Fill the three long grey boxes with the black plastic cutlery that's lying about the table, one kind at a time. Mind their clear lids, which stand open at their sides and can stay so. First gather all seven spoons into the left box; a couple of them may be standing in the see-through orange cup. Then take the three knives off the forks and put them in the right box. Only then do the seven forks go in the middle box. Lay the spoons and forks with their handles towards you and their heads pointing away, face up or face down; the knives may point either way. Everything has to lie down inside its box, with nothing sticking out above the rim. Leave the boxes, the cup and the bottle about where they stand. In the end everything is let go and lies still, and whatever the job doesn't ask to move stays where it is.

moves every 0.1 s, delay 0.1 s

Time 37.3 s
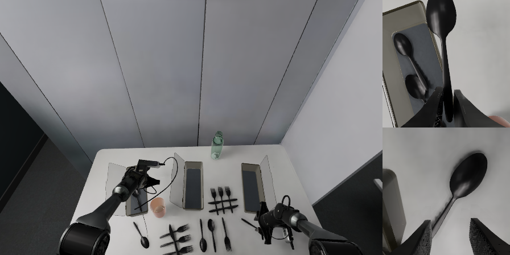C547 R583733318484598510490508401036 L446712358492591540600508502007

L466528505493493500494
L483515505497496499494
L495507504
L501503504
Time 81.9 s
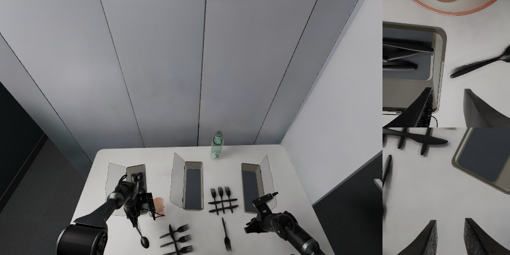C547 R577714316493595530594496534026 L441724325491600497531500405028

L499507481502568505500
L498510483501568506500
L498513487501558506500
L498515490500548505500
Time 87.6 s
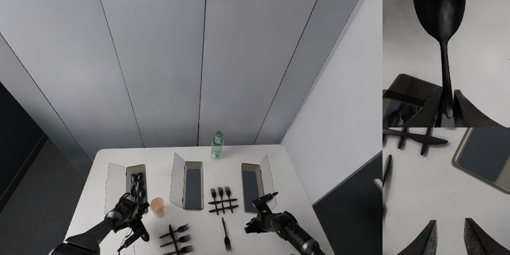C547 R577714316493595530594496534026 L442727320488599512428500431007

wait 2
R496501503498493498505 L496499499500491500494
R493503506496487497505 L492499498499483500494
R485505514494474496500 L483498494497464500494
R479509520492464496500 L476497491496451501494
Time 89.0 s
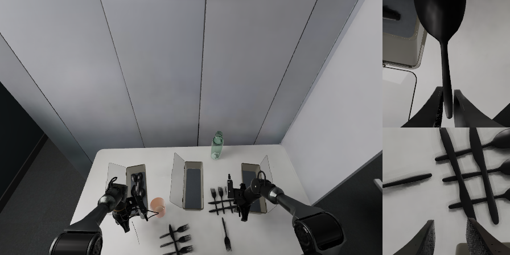C547 R558725336473596500508503600030 L431722318488598484563495423007

R485522511502478506500 L527499543503432500494
R489525506501487504500 L529500548502434500494
R494518503501494502500 L522502540501447500494
R497509502 L515503530499459501494
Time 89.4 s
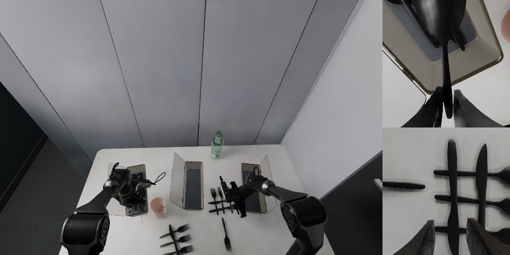C547 R553732340467594494483501599030 L438720332500599484599498485007

R498503500 L507504515498477501494
R499502497 L503504506498488501494
R499502497 L501503501499496500494
R499503497 L501503499
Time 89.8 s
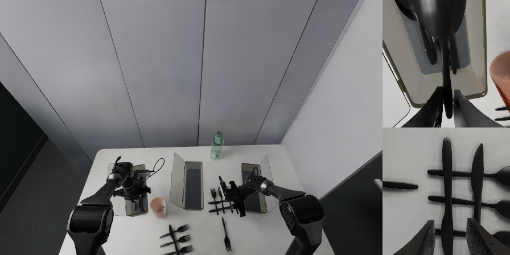C547 R553733341466594495482499598030 L440721338503599484599499511007

R499502497 L500503499
R499502497 L500503500
R500502498 L500503500
R500502498 L500502500
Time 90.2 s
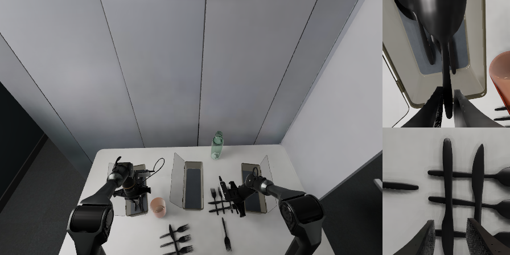C547 R553733341466594495482499598030 L441721338504599483599498512007

hold
hold
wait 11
R500509500
R499519500500501500500
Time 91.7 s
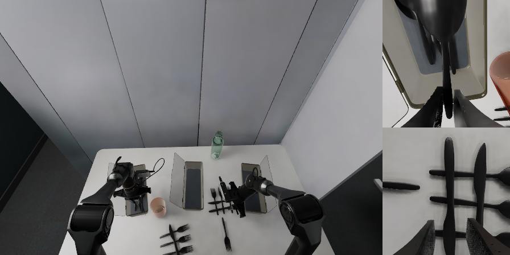C547 R553734340466594494482500598030 L441721338504598483599499513007

R498522500
R498520501
R498513501
R498508500
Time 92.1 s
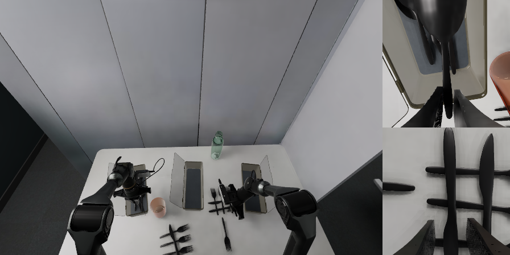C547 R553740340466594495484500599030 L441721338504598483599499513007

R498503500
hold
hold
hold
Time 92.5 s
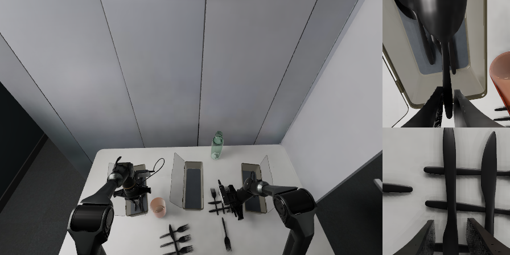C547 R552741340466594495483499599030 L441721338504598483599499513007

R499500499499500500469 L500509501498500500494
R500500499499500500469 L500517503497500500494
R500500500500500500483 L500529505497500500494
R500500500500500500488 L501536508
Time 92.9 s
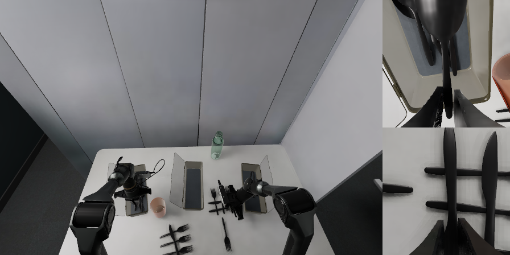C547 R552742340466594495483500599012 L441725337504598480599499513007

R500494500500500500488 L501532508
R500488500500500500488 L501526505
R502475500 L501514501
R503464501 L501507498
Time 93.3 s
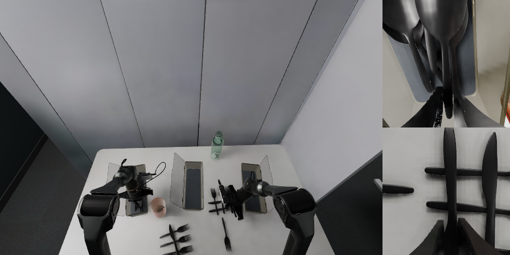C547 R552741340466594494484500599012 L441735341504598481599499514007

R504462502 L501502497499501500516
R504465502 L500501497499501500516
R504476501 L500501497498501500512
R504486502 L500501497
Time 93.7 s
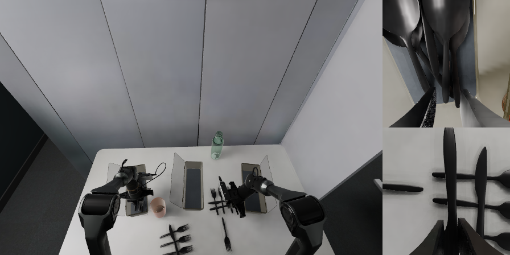C547 R552731340466594494482500598012 L441736341504598481599499514021

R503492502 L500501497
R503493503 L500500497
R503494504 L500499498
R503494504 L500499498
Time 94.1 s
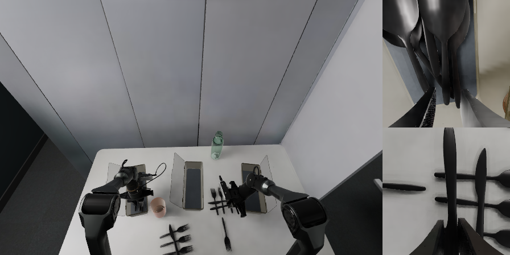C547 R553730339466594493482501598012 L441736340504598480599499513022

R502495503
R501497502
R500498501
hold
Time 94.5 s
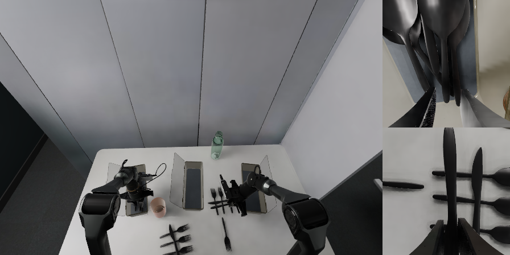C547 R553728340466594494482500598012 L441736340504598479599499513022

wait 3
R504496502499505498490 L500493499
R507493503498510495490 L500485498
R515487506496522491490 L501473495503501501500
R522484508495532487490 L501464493505502501500
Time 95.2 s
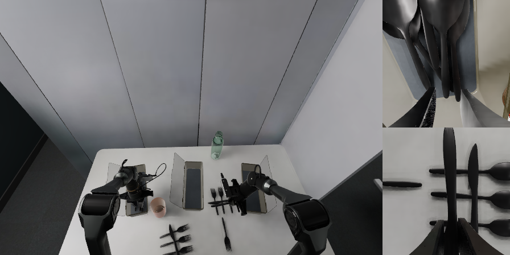C547 R555727341469595496490501599012 L441734339504598478599499513022

R529481510496542484490 L505465482510505501500
R533480511497548483490 L507470471513508502500
R536479511501549483490 L511475459521513501505
R536478511504549483490 L514476456529517501505
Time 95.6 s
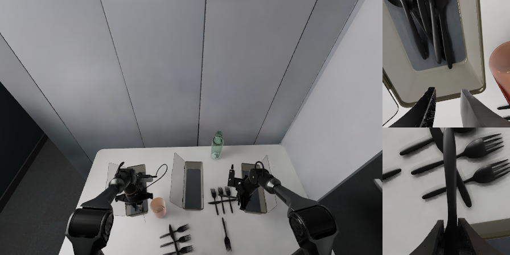C547 R565720345486599503536503593012 L444723331502599487600499507023

R532481509506544484490 L514478459533518499500
R529485508507539485490 L513480464533518497500
R524492507506533487490 L510485476527514497500
R521497506506529488490 L508489485522510497500
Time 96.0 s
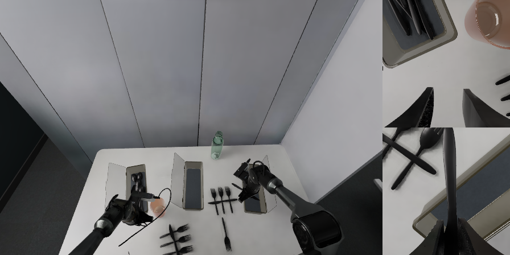C547 R576714348508599510575487565012 L449716316503598519599499487026

R518503505505527489490 L505493495514505498500
R517509504504526488490 L502495501509502498500
R516516503503525488490 L501497504505500499500
R516519502503524487490 L500498505504500499500
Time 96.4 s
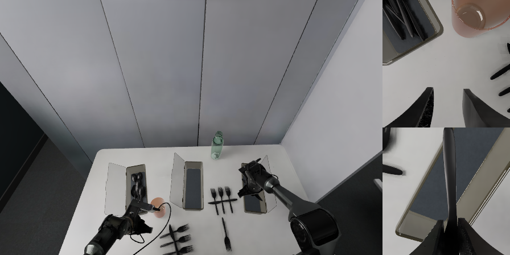C547 R582714350525596511589473538012 L450714312506595531598500479026

R515523502504523486490 L500498505503500499500
R515526502504522486490 L500498505503500499500
R512535502504518487490 L500498504
R510542501503515489490 L500499502
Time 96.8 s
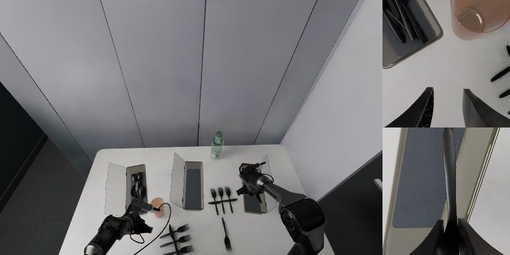C547 R588721350541591507590458512012 L450714313507594532598500478026

R505540500502508493490
R501537499501503497490
R498525499
R497515498
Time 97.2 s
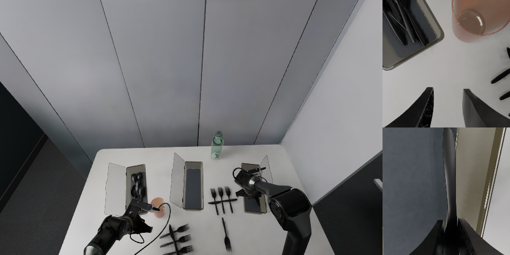C547 R590731351549587505587451500012 L450714314507594533598500479026

R497509498499498500514
R497508497499498499512
R497508497498498499509
R498508497
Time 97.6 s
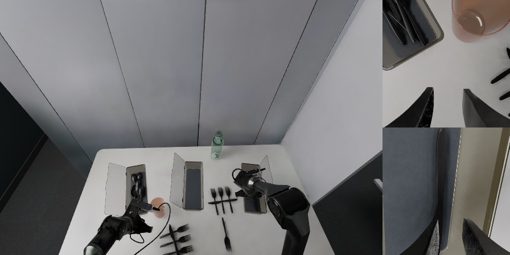C547 R590732351549587505587451500023 L450714314507594533598500479026

R498506497
R499504499
hold
hold
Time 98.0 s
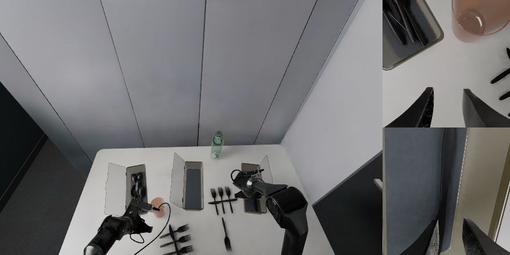C547 R590734350549587505587450501023 L450714314507594533598500479026

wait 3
R500492500
R501484500
R499475499499497502500
R497467499497495503500
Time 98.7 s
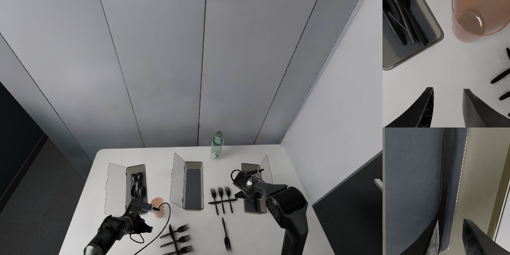C547 R590733350550587505587450503023 L450714314507594533598500479026

R490470499493488508500
R484477499489482511500
R475485499486471517508
R470489500484463521508
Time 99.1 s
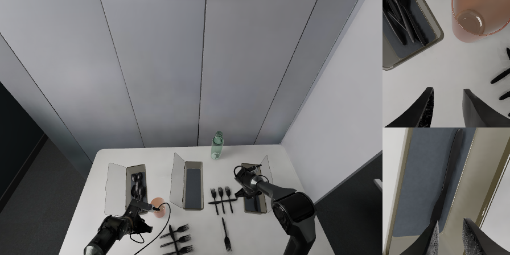C547 R586726350542591504588458522025 L450714314507594533598500479026

R465492501486456524500
R461493504489453526500
R460494505493452527500
R459495506496452527500
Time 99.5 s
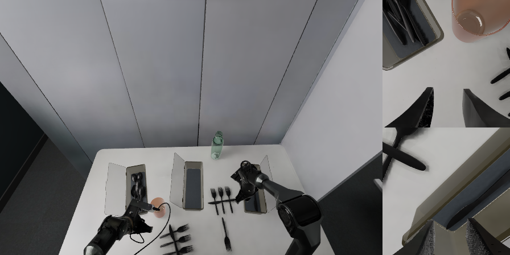C547 R576725348518598498573489568030 L450714314507594533598500479026

R460496506500452527500
R460497507503453527500
R462500507507454525500
R464503505508456524500
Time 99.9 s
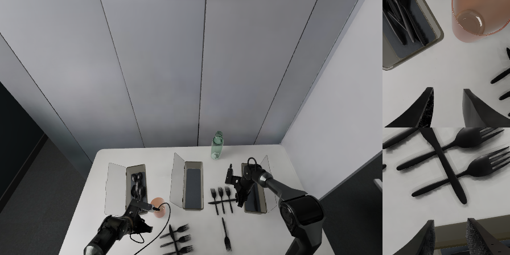C547 R563726348489599495528508596030 L450714314507594533598500479026

R471507504508465520500
R477510503507473516500
R484515503505484511500
R489519503504492507500
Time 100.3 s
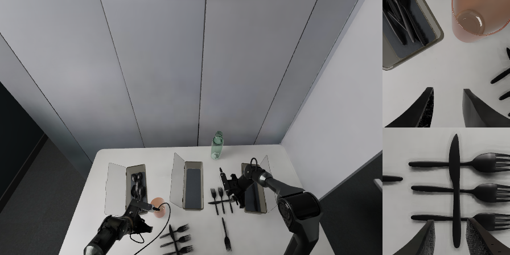C547 R554729348471595493486504599030 L450714314507594533598500479026

R494514503502497504500
R497507503501500503500
R498500503
R499498502
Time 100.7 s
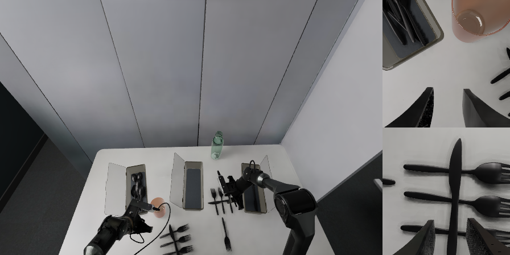C547 R552733348468594493480500598030 L450714314507594533598500479026

R499498502
R499499502
R500499502
hold
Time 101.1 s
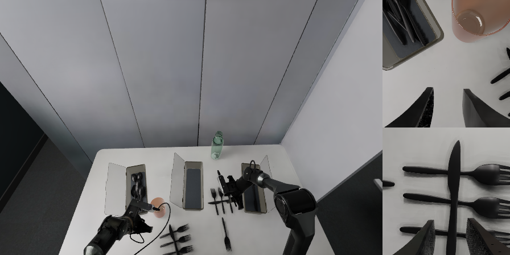C547 R552733349466594493481500598030 L450714314507594533598500479026

hold
hold
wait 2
R500510501501501500500
R500519503
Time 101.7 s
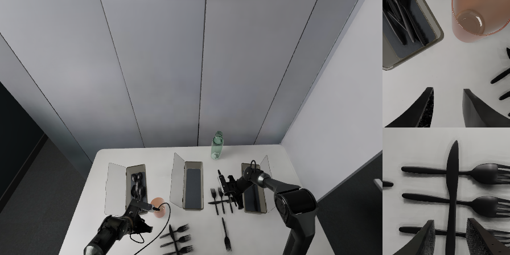C547 R552733349466594494482500598030 L450714314507594533598500479026

R499523502
R498521502
R498514501
R498509500
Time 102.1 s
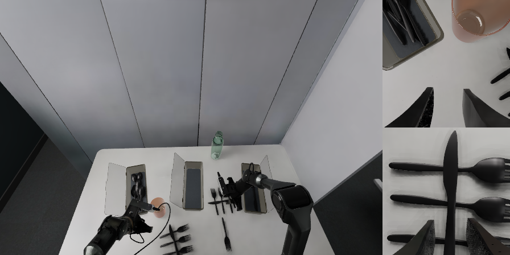C547 R552740350466594495483499599030 L450714314507594533598500479026

R498505499
R498503499
R499501498
R499501498
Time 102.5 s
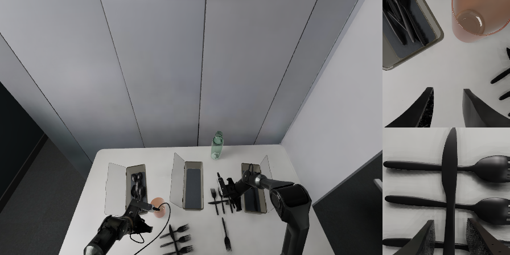C547 R552741350466594495484499599030 L450714314507594533598500479026

R499501498500500500469
R498501499500500500469
R499500499500500500483
R499500500500500500492
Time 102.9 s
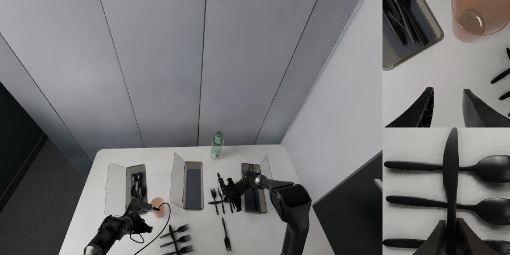C547 R552742350466594495484499599009 L450714314507594533598500479026

R500494500500500500492
R501488500500500500492
R502476500
R503464500
R504461500
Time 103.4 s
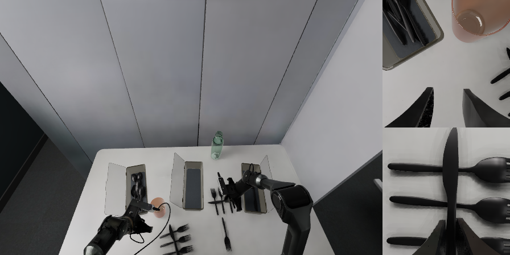C547 R552739349465594495484500599009 L450714314507594533598500479026

R505463501
R505476501
R504485501
R503491502
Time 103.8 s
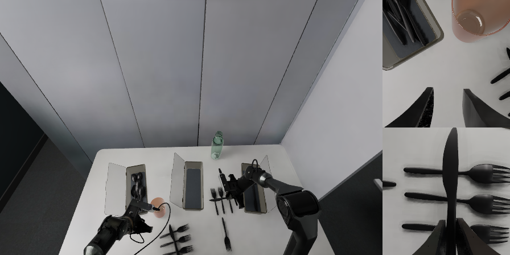C547 R553730349465594494483500599009 L450714314507594533598500479026

R502493503
R502493503
R502493503
R502494502
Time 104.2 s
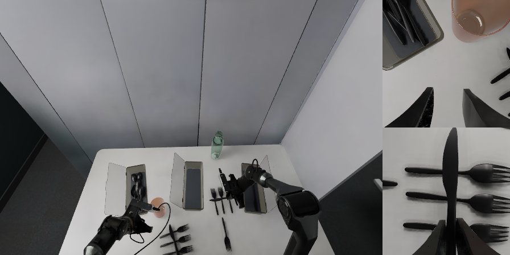C547 R553729349465594494483500599009 L450714314507594533598500479026

R501496501
R500498501
hold
hold
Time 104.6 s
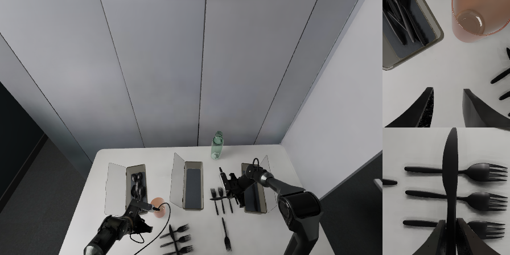C547 R553728350466594495483499599009 L450714314507594533598500479026

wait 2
R503497503499505497492 L505502499499508503500
R506493507498511494492 L510504497498515505500
R514486514497524489492 L518508493496532510500
R521482518497534485492 L525510491494544515500
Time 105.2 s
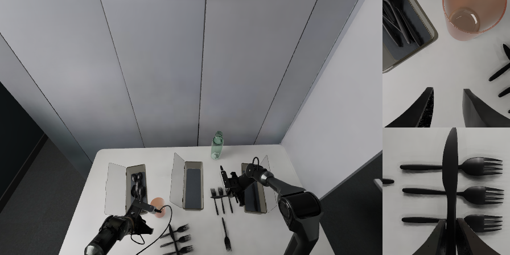C547 R555727351469595496492501600009 L452714313508594532595502470026

R530480521498544483492 L530511489494555518500
R536480523499550481492 L532513487494560519500
R541481524502556482492 L533513485495563518500
R542482524505558482492 L533513484496564518500
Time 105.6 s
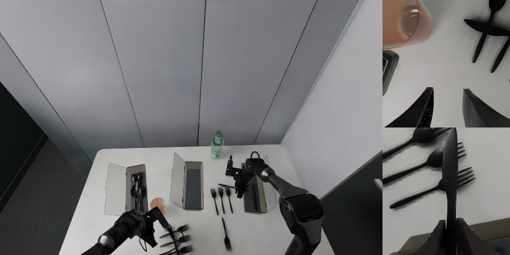C547 R565720359489599505539500592009 L462718309507598521561512422026

R543485523508560483492 L533513484497564517500
R542488522511560482492 L533512484497564517500
R541499518512557481492 L533512485498565517500
R540509515511553479492 L533511485499565516500
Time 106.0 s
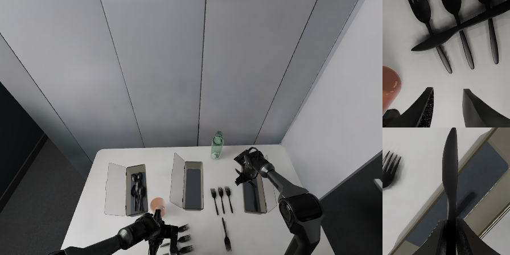C547 R579714367517598513586479547009 L475722305503599513492513401026

R532515510509541481492 L531511485501564516500
R525517506506531483492 L531512484501563515500
R513512503503516489492 L525513487501553514500
R504507502501507494492 L520514489501543512500
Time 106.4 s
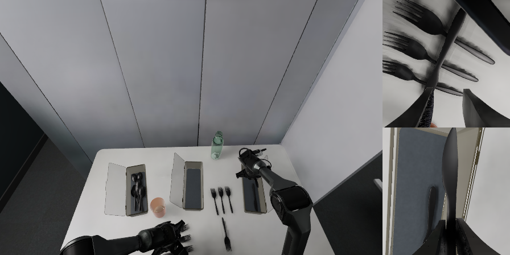C547 R590718370542590509591458502009 L486726300497599513428507431026

R499504501 L512518494501528508500
R497503501 L507522498501517505500
R498504501 L504516500501509502500
R498504501 L502510500501505502500
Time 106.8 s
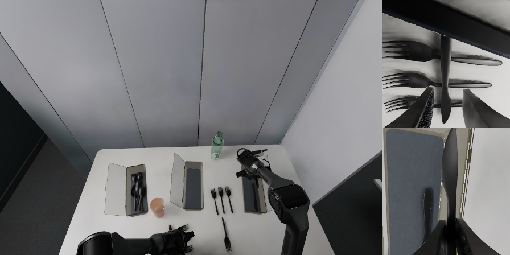C547 R591718370545589508589455498009 L490732298494599515410501455026

R498504501 L499505500500503502500
R498502501 L497504500
R499501500 L497503500
L498503500
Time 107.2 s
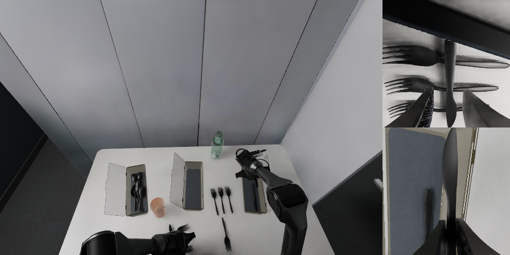C547 R590719370545589508589455499009 L491733298494599515409501458026

L498502500
hold
hold
hold
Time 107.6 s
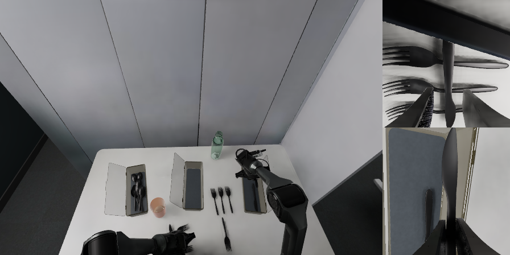C547 R590719370545589508589454499009 L491734298493599515409500458026

L499510500
L499519500
L499523500
L501521501
R500509500 L501514501
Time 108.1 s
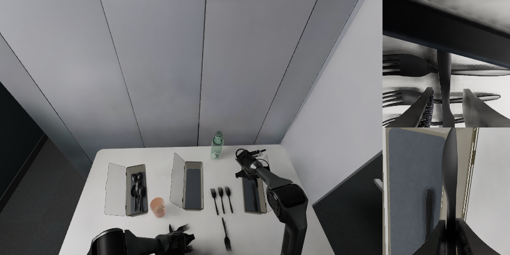C547 R590719370545589508589454499009 L490739298492599515408498460026

R500518501499501500492 L501509500
R500532501 L501504500
R501542501 L500502500
R501538501
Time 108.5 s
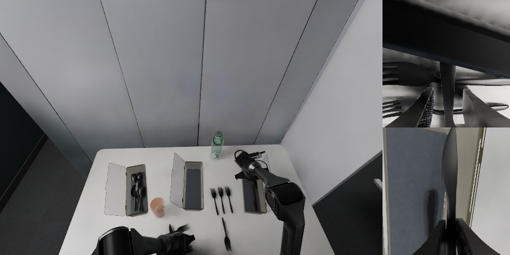C547 R591725370546588506589454498009 L490742298492599515408499460026

R501531501
R500517501 L500501500501499499474
R500508501 L500501500501499499474
R500504500500500500514 L500498500500500500487
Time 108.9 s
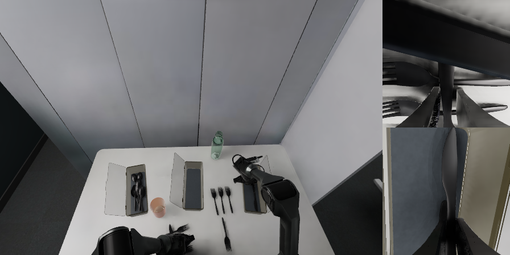C547 R591733370546588506589454499009 L490742298492598515409499459011

R500503500500500500514 L501497499500500500492
R501503500500500500511 L501497499500500500492
R501503500 L501497500500500499492
R500502500 L501497500
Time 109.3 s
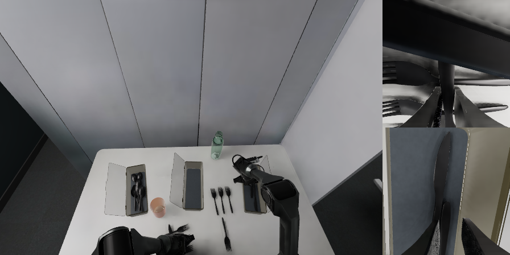C547 R591734370546588506589454498021 L490742298492598516409499459009

L502497500
L501497499
L501498499
hold
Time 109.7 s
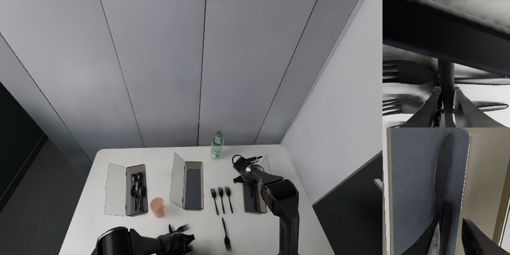C547 R591734370546588507589454498021 L490741298493598516409500459009

hold
hold
L500489500500499500492
L501478501500498500492
L502471506501489499492
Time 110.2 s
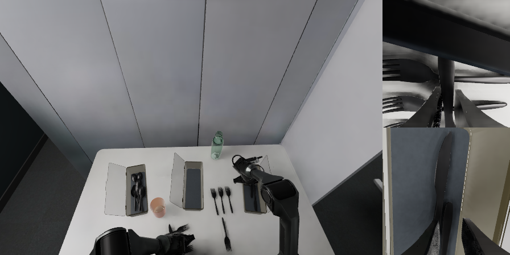C547 R591734370546588507589454498021 L490740298493599516409500459009

L504469512501480497492
L504471522501464494492
L504473531502451492492
R500493500 L502476537502441491492
